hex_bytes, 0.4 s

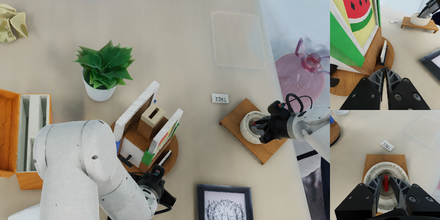R 503 1129 576, -39 83 39, 70 0 71, 19. L 192 1139 398, 34 70 63, 89 -1 -46, 0. Camera 1170, 17 87 47, 98 -19 0

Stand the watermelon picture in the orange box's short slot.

800800800800800800BF08278318288248097F8FFF
